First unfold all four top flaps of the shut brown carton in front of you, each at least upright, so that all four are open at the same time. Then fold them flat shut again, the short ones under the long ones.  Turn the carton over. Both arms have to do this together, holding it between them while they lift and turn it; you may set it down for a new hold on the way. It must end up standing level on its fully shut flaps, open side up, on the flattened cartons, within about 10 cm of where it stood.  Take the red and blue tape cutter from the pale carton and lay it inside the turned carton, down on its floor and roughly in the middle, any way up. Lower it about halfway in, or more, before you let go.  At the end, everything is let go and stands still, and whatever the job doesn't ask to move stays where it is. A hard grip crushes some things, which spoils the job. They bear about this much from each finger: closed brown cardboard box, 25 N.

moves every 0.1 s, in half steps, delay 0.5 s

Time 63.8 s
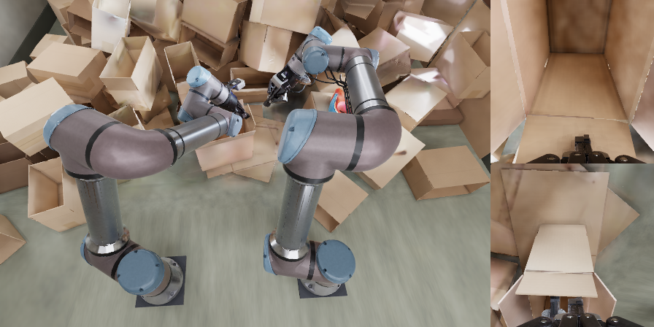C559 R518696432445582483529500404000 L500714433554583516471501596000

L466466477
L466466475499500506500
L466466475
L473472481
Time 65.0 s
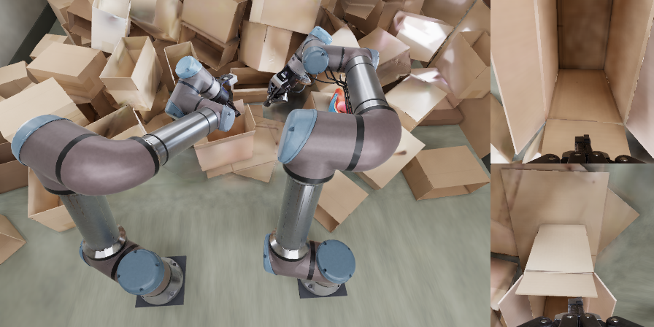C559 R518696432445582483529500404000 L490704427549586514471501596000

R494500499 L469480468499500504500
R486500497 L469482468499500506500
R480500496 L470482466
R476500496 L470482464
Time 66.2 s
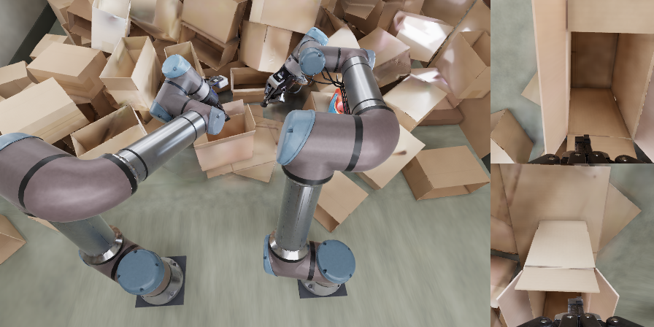C559 R514696431445582483529500404000 L480697415543589513471500596000

R455502491 L473488458
R453502491 L474490456499500506500
R453502491 L474490456
R459502492 L477490461
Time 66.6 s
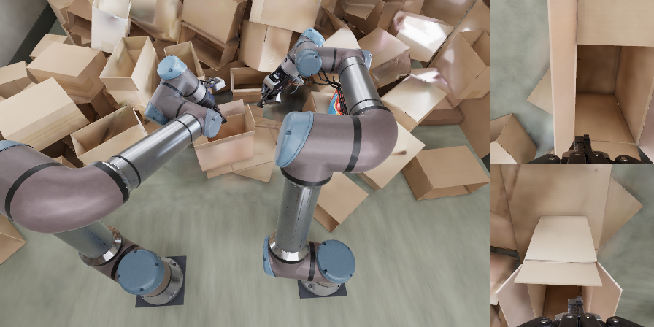C559 R511696431445582483529500404000 L477696411542590512471500596000

R457504492 L477492459499500504500
R457506492 L477492459
R455508490 L478494457499500504500
R453510489 L478494455499500506500
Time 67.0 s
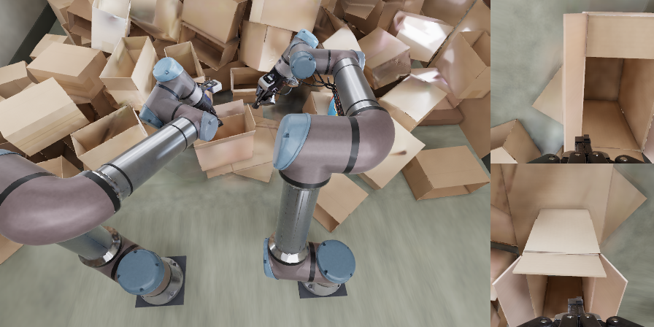C559 R506697430445582483529500404000 L474695407540591512471500596000

R453512489 L478494455
R453512489 L478494455499500506500
R453512491 L478494455
R457512492 L480494457499500504500
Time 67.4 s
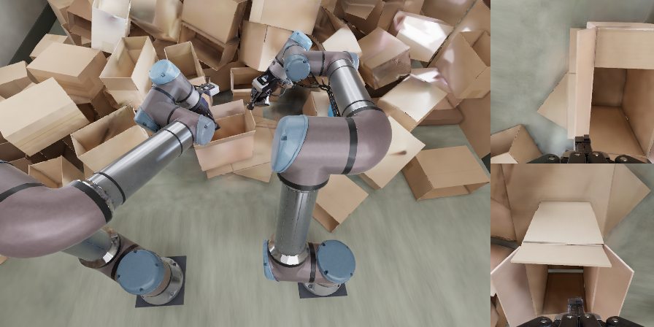C559 R500698429445582483529500404000 L471694401538592512471500596000

R457514492 L480496457499500504500
R457518492 L482496456497500504500
R457520492 L482498454497500504500
R457522490 L482498454497500506500
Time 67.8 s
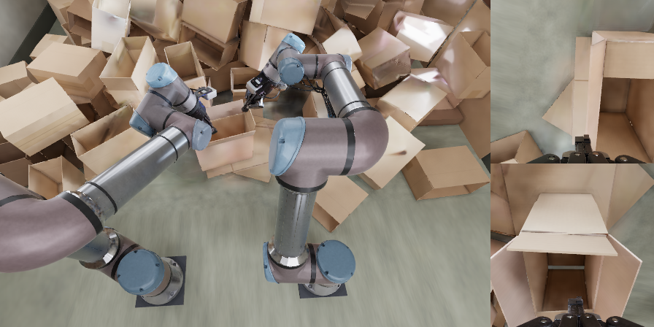C559 R495699428445582483529500404000 L468693396536593511471500596000

R455522490 L481498452
R455522490 L481498452
R455522490 L481498452499500506500
R459520492 L484498456
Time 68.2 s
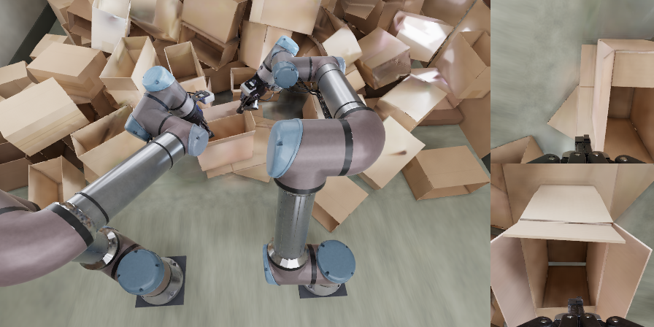C559 R490700427445582483529500404000 L466693391535593510471500596000

R459522492 L484500456
R461524493 L485500459499500504500
R461526493 L486500457
R459528492 L486502457499500506500
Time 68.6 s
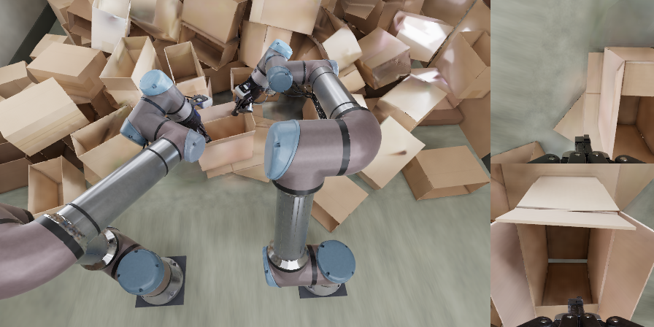C559 R485703426445582483529500404000 L464693386533594509471501596000

R459530492 L486502457
R459530492 L486502455
R459530490 L488502455499500506500
R465526491 L489502461
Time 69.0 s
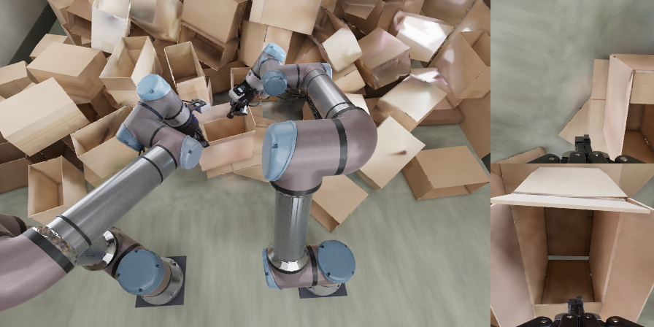C559 R479705425445582483529500404000 L462692380531595509471500596000

R465528493 L489502461
R467530494 L491502462499500506500
R465532493 L491502462
R465534493 L491502460499500506500
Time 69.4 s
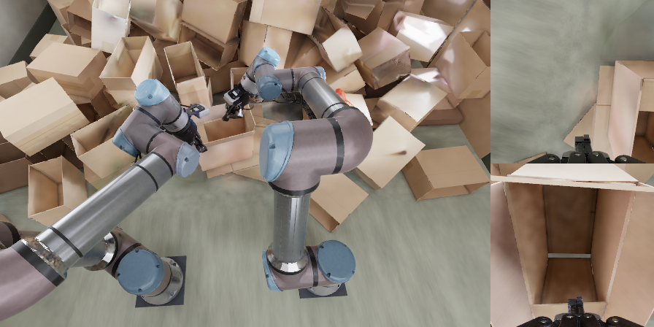C559 R475709424445582483529500404000 L460693375529595509471500596000

R465534493 L489502459499500506500
R465534493 L489504459497500506500
R466536496 L491504460497500507500
R466538496 L491504460497500507500
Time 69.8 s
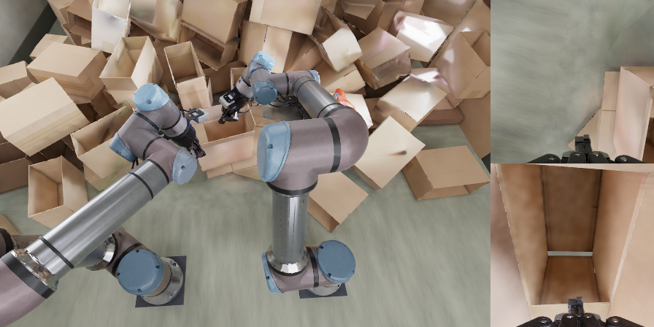C559 R470712423445582483529500404000 L459693371527596508471500596000

R468540496 L491504462499500508500
R468540496 L493504462499500508500
R476532498 L493504470499500506500
R478534496 L496502479
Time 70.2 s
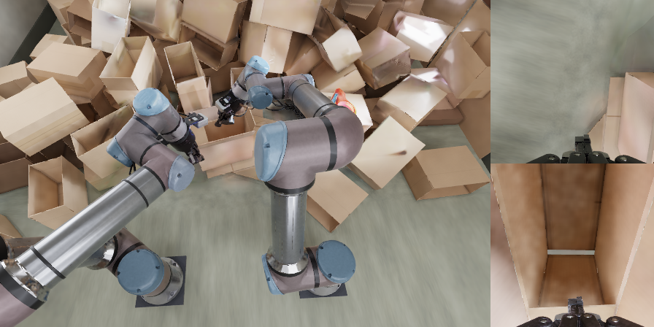C559 R466716423445582483529500404000 L458693366525597507471500596000

R481536494 L496502487
R479540494 L497500493
R481540494 L499500496
R479540494
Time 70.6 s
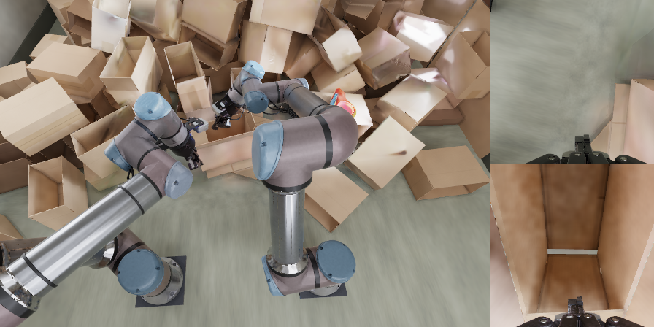C559 R462720422445582483529500404000 L457694361522597506471500596000

R477540492
R477538492
R475532491
R473524491
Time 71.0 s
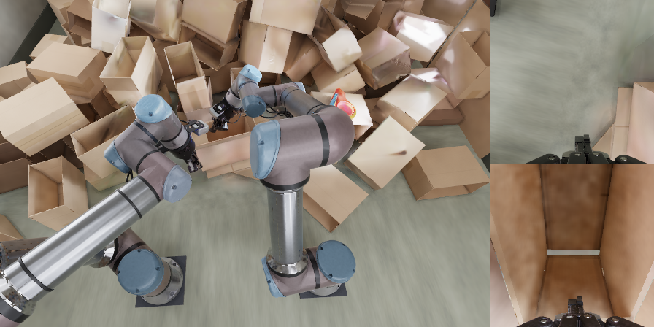C559 R460724422445582483529500404000 L457694359520598506471500596000

R477512492
R481502492
R487488495
R489476496
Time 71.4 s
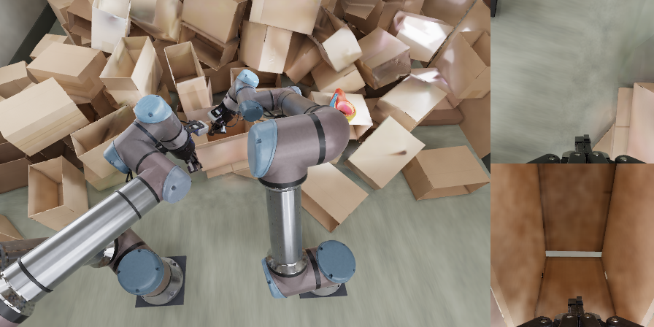C559 R457729421445582483529500404000 L457694359520598506471500596000

R489464496
R486454497
R486456497
R483456495
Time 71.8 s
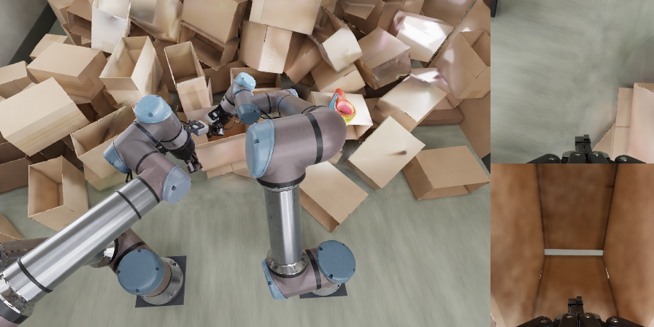C559 R455731420445582483529500404000 L457694359520598506471500596000

R481458494
R479460494
R475464493
R471468492
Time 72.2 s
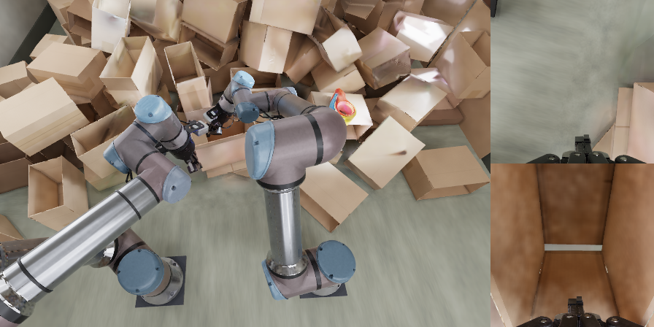C559 R454729420445582483529500404000 L457694359520598506471500596000

R467470490
R469474490
R471476491
R473478493
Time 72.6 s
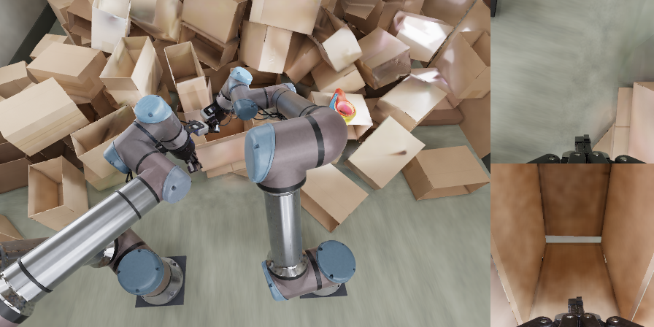C559 R451723419445582483529500404000 L457694359520598506471500596000

R475478493
R479480494
R479482494
R481484494
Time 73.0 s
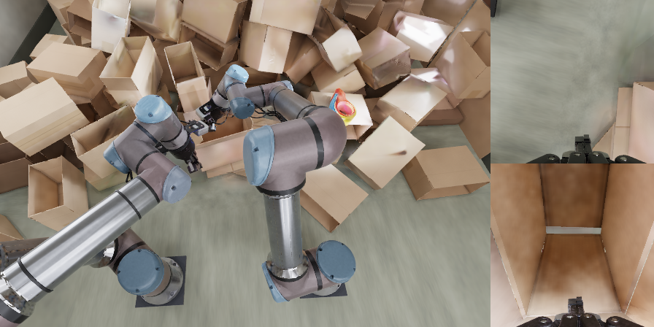C559 R448721418445582483529500404000 L457694359520598506471500596000

R483486495
R483488495
R485488495
R485488495
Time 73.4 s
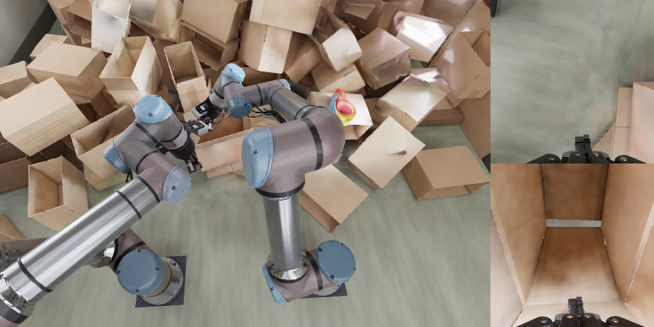C559 R445718417445582483529500404000 L457694359520598506471500596000

R486490497
R488492498
R488492498
R490494498
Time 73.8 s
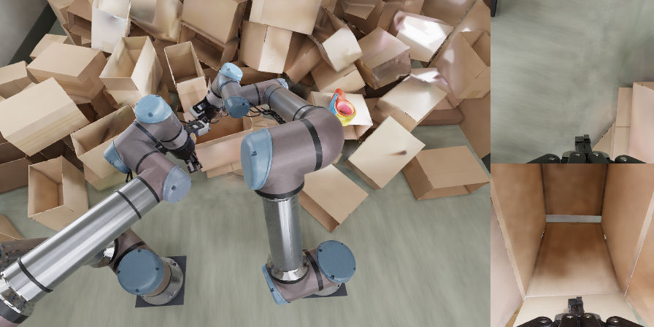C559 R443717416445582483529500404000 L457694359520598506471500596000

R490494498
R490496498
R490496498
R490498498
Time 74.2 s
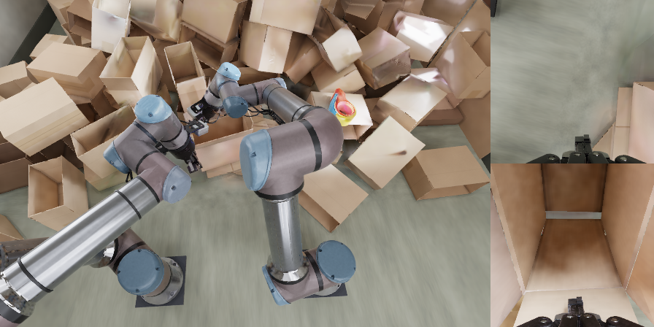C559 R441716416445582483529500404000 L457694359520598506471500596000

R492498499
R492500499
R492500499
R492500499
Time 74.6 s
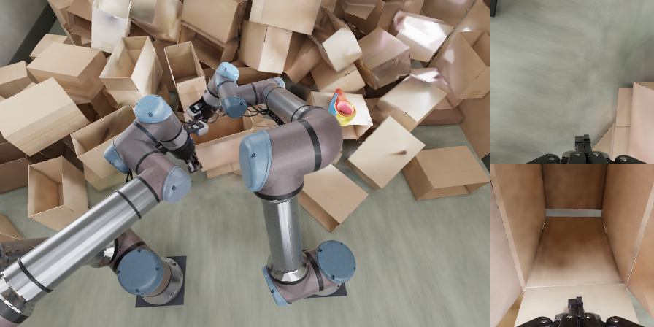C559 R440716416445582483529500404000 L457694359520598506471500596000

R492500499
R492498499
R494498499
R496498499
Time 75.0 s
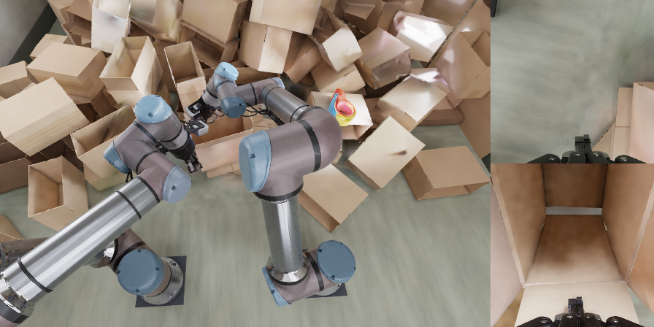C559 R439716415445582483529500404000 L457694359520598506471500596000

hold
hold
hold
R507492495
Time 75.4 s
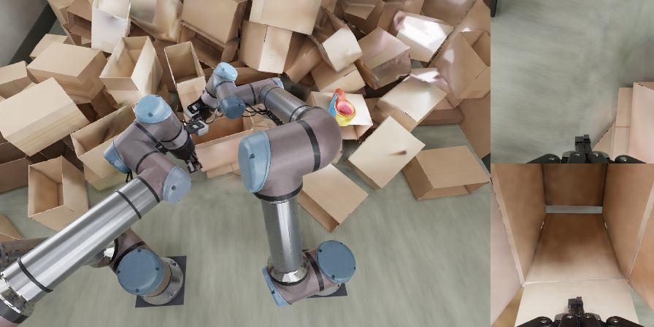C559 R438716415445582483529500404000 L457694359520598506471500596000

R514484490500500502500
R523478486499500504500
R529472485
R524468482499500506500
R516464479
R508460477497500506500
R503458474
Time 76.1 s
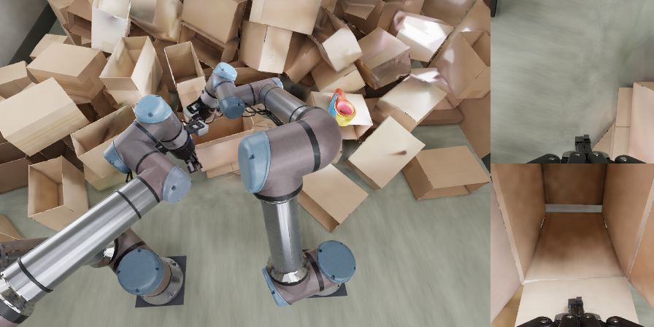C559 R438715415445582483529500404000 L457694359520598506471500596000

R500464478
R490470478499500504500
R480478478499500506500
R470484476
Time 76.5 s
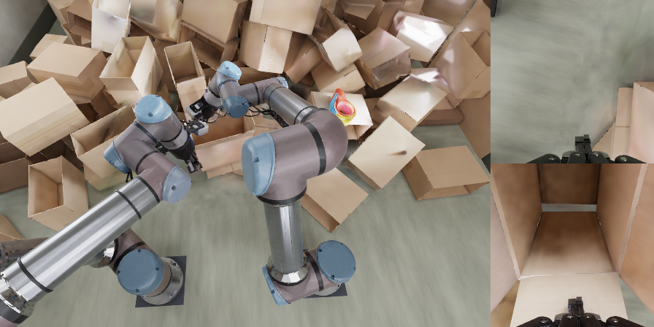C559 R441712413443580483529500404000 L457694359520598506471500596000

R464488475
R470490478499500504500
R471500482499500504500
R470510484499500506500
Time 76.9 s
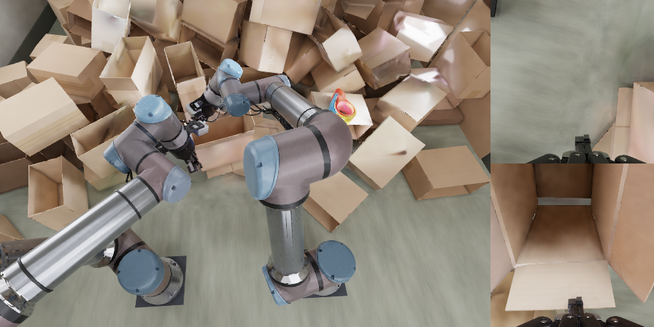C559 R441707410442579482529500404000 L457694359520598506471500596000

R468518486
R466526485497500506500
R474524489
R483530493
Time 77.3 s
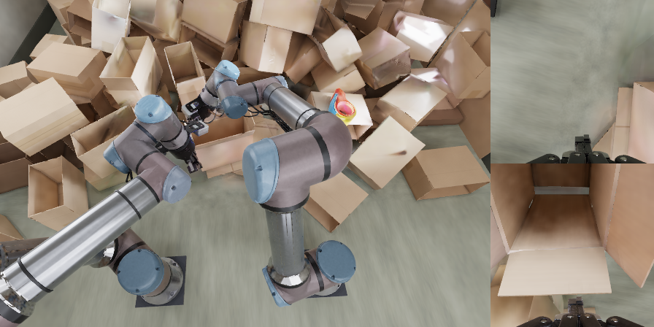C559 R437706407440578482529500404000 L457694359520598506471500596000

R493534497497500506500
R500542498497500506500
R502536498
R517530505
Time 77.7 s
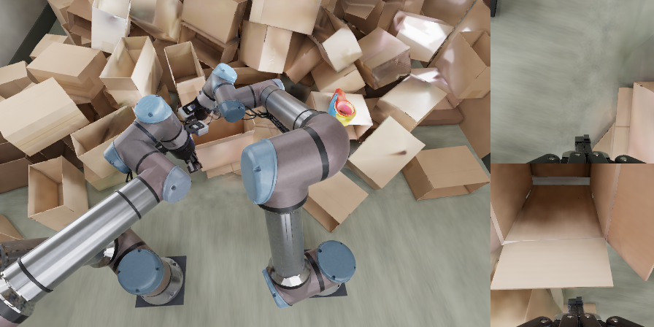C559 R433707406438577482529500404000 L457694359520598506471500596000

R527520507
R537514511
R541510512
R544506512
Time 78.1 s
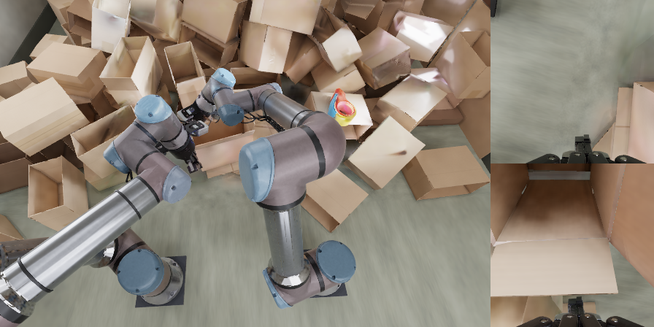C559 R431711405437575481529500404000 L457694359520598506471500596000

R546500513
R546496513
R548498513
R548502513
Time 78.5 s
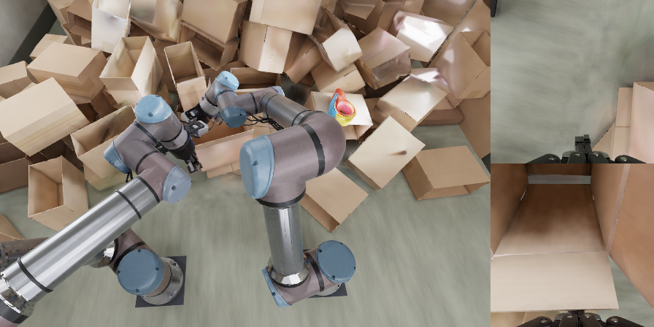C559 R433714406436574480529500404000 L457694359520598506471500596000

R548506513
R546512513
R546518513
R545522510
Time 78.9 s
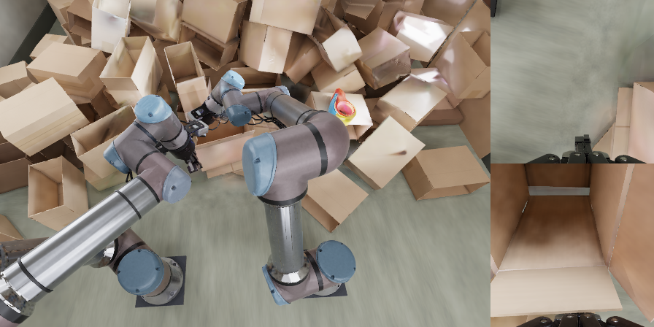C559 R438714407436574480529499404000 L457694359520598506471500596000

R541528510
R537532509
R531530508
R525532507
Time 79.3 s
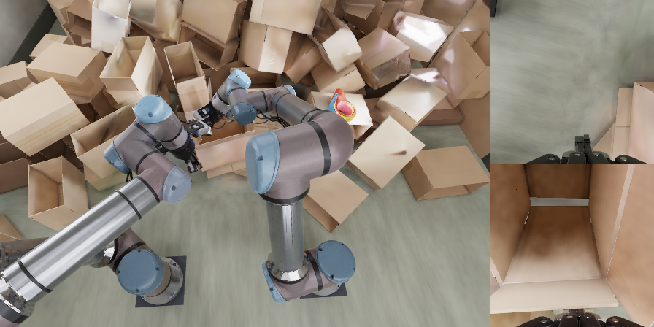C559 R444715409436574480529499404000 L457694359520598506471500596000

R523530506
R516528503
R510524502
R511508504
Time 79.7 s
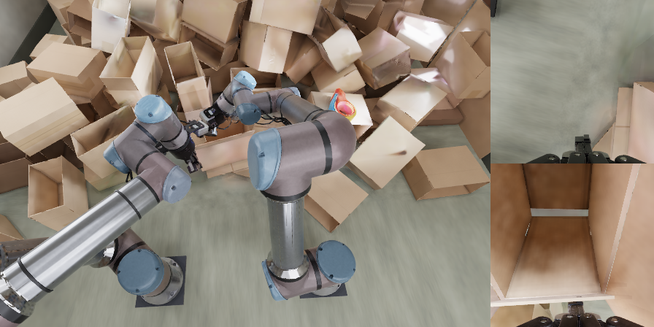C559 R448718410436574480529500404000 L457694359520598506471500596000

R517492507
R521480510
R524468511
R526460513
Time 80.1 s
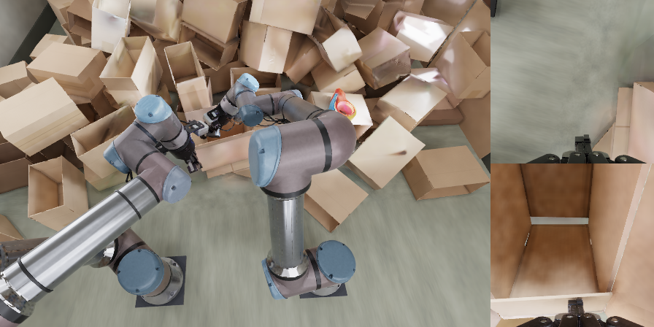C559 R451721411436574480529500404000 L457694359520598506471500596000

R526462513
R530466516
R534468516
R537470517
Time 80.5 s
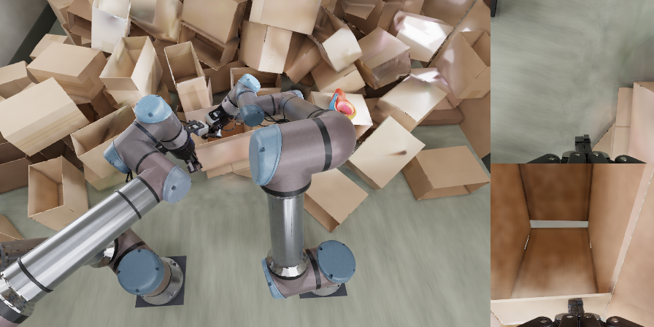C559 R452721412436574480529499404000 L457694359520598506471500596000

R539472518
R541472520
R541472520
R541472520
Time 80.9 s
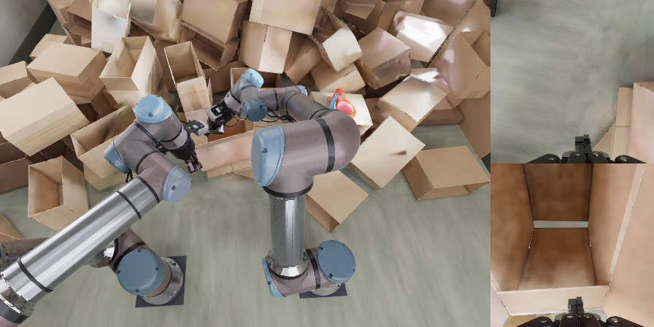C559 R455718413436574480529499404000 L457694359520598506471500596000

R534478516
R534480515
R536482515
R539482518
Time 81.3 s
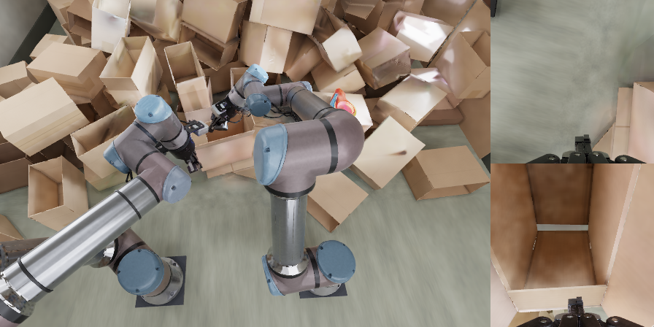C559 R459714415436574480529499404000 L457694359520598506471500596000

R543482518
R545482521
R545482521
R547482521
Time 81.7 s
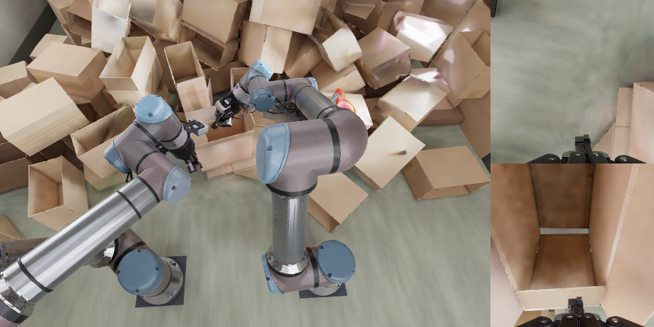C559 R463712417436574480529499404000 L457694359520598506471500596000

R536484515
R538486515
R538486515
R542488516
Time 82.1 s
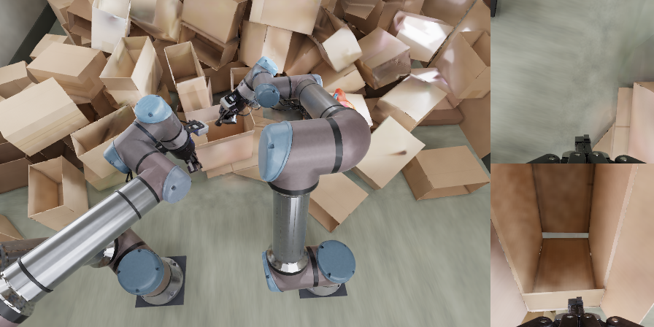C559 R468710420436574480529499404000 L457694359520598506471500596000

R545488519
R545488519
R547488519
R547488519
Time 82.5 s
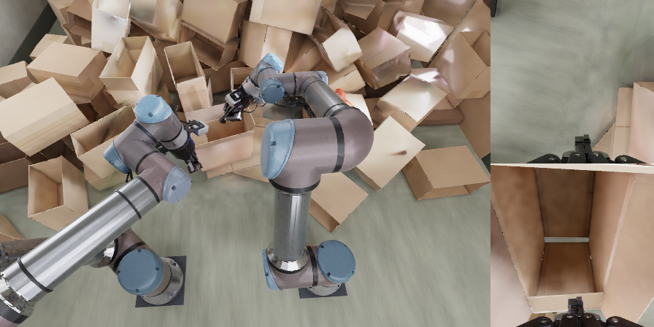C559 R472708421436574480529499404000 L457694359520598506471500596000

R538490515
R538492515
R540494516
R542496516
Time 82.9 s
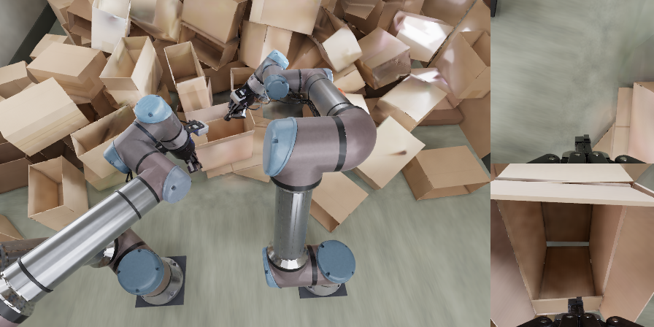C559 R477707424436574480529499404000 L457694359520598506471500596000

R545496519
R547496519
R547496519
R549496519
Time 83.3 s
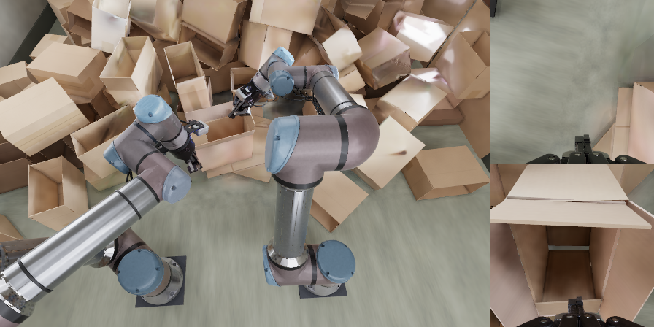C559 R482705426436574480529500404000 L457694359520598506471500596000

R538498513
R540500514
R540500514
R544502516
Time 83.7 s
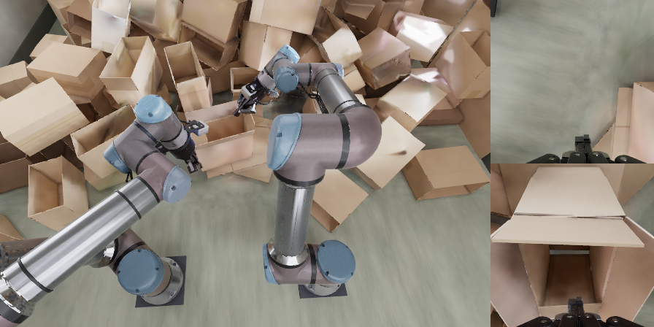C559 R486705428436574480529500404000 L457694359520598506471500596000

R546502517
R548504517
R548504517
R546504517
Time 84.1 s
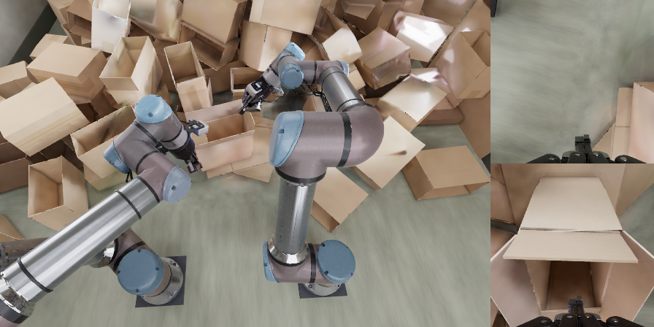C559 R492704430436574480529500404000 L457694359520598506471500596000

R544510516 L503508507
R544514516 L507514516
R544520516 L510520522
R544522514 L511524527
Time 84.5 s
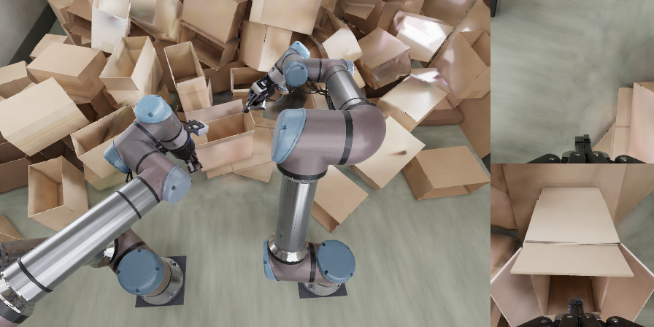C559 R496704432436574480529500404000 L457694359520598506471500596000

R544524514 L513526529
R535520511 L510522522
R525520509 L512524525
R515522505 L513524527
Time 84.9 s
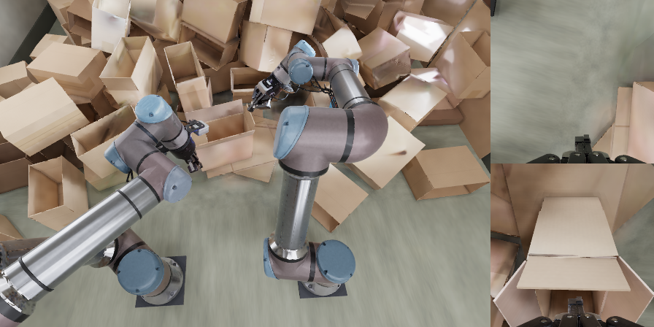C559 R501705434436574480529500404000 L457694360520598506471500596000

R510524502 L514526531
R506524501 L516528534
R504526499 L516530536
R504526499 L518530536
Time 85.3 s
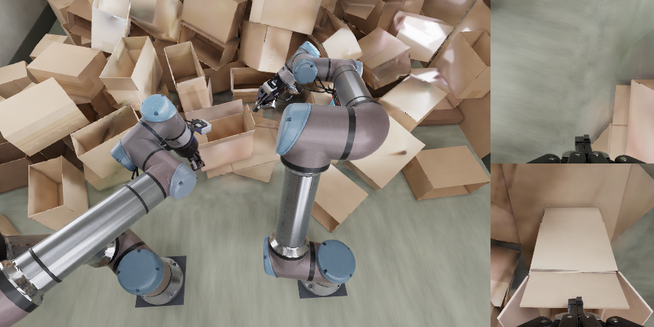C559 R506708436436574480529500404000 L459697363520598506471500596000

R502528498 L518530536
R502524498 L514524531
R496518497 L514524531
R491514494 L514524531
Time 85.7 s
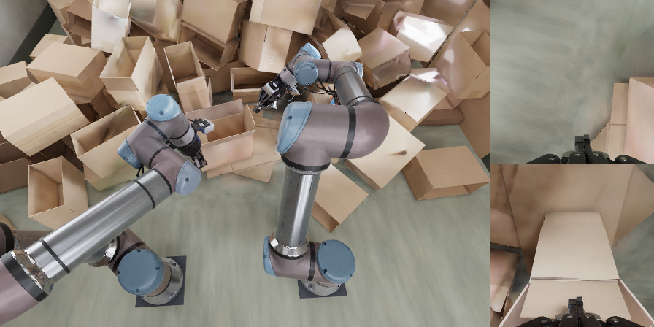C559 R508710436436574480529500404000 L460700366520598506471500596000

R487510493 L516526534
R481506492 L518526536
R479506492 L517528538
R477504492 L517528538
